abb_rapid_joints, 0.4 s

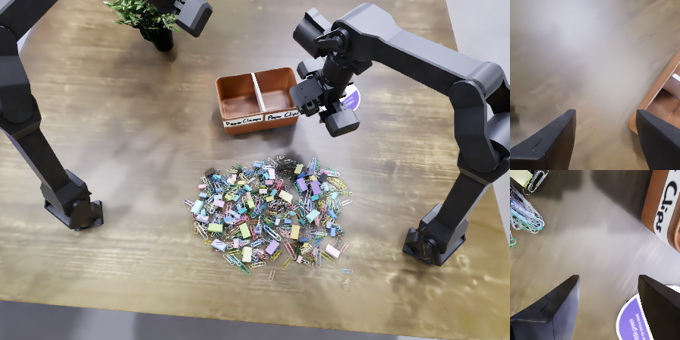R joints -24 112 98 -74 0 -72, 274 -139 117, 3 3 -100, 90 44 4, 38. L joints 40 109 116 -65 4 6, 404 167 248, 43 -31 -85, -59 -81 0, 38. Camera -108 -23 678, 37 4 -93, 9 -100 0
T_ROB_R: MoveAbsJ [-23.9,111.6,97.5,-73.6,-0.1,-72.3], vmax, fine, tool0;
T_ROB_R: g_MoveTo 37.7;
T_ROB_L: MoveAbsJ [40.0,108.7,116.0,-65.4,3.7,6.1], vmax, fine, tool0;
T_ROB_L: g_MoveTo 37.9;

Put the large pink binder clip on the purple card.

T_ROB_R: MoveAbsJ [-0.8,97.6,77.1,-68.2,-0.3,-63.8], vmax, fine, tool0;
T_ROB_R: g_MoveTo 38.8;
T_ROB_L: g_MoveTo 38.6;
